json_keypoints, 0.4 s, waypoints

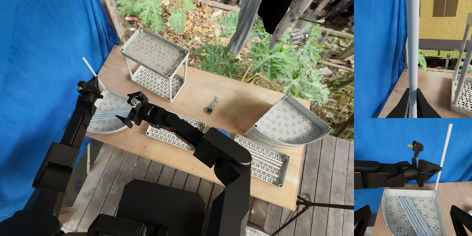R 460 198 268, 20 95 -22, 98 -20 0, 98. L 602 410 183, 100 7 -2, 7 -100 -1, 8. Camera 191 -90 1026, 33 8 -94, 21 -98 -1
{"right": {"points": [436.1, 83.4, 294.9, 402.2, 210.0, 267.9, 518.0, 185.9, 268.4]}, "left": {"points": [482.7, 400.7, 185.2, 603.3, 395.7, 182.9, 601.3, 423.4, 183.3]}}

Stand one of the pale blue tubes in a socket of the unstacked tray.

{"right": {"points": [436.3, 83.5, 295.7, 401.7, 210.1, 268.3, 518.7, 185.7, 268.5]}, "left": {"points": [485.4, 400.4, 182.3, 605.8, 400.7, 180.8, 604.1, 420.6, 180.9]}}
